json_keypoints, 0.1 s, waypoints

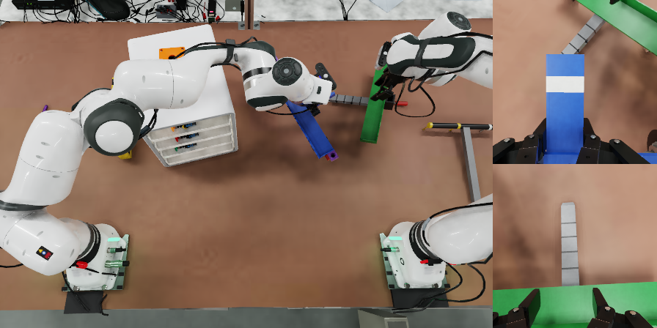R 530 -452 127, 9 21 -97, 93 -36 1, 64. L 464 -203 153, 30 -38 -88, -88 -46 -10, 39. Camera -98 20 1039, 36 0 -93, -1 -100 -1
{"right": {"points": [519.8, -476.9, 243.8, 491.0, -437.3, 126.6, 569.0, -467.2, 127.1]}, "left": {"points": [428.4, -158.2, 258.4, 437.9, -217.1, 150.1, 490.2, -189.8, 156.1]}}

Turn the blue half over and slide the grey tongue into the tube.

{"right": {"points": [527.8, -475.7, 234.7, 496.7, -436.8, 117.7, 576.0, -464.4, 117.6]}, "left": {"points": [438.9, -157.7, 202.5, 461.6, -206.2, 94.7, 477.6, -194.1, 94.5]}}
